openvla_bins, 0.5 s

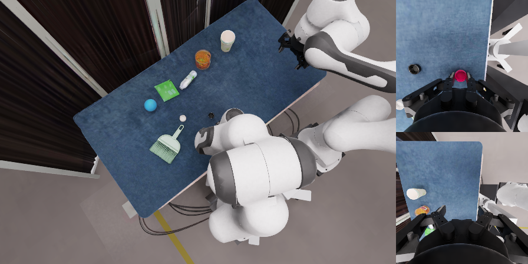R 356 -286 924, -1 22 97, 62 77 -17, 85. L 127 25 1151, -1 24 97, 59 79 -18, 30. Camera 1144, 1 -24 -97

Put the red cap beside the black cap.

128 128 128 128 128 128 255 123 92 102 128 128 128 1
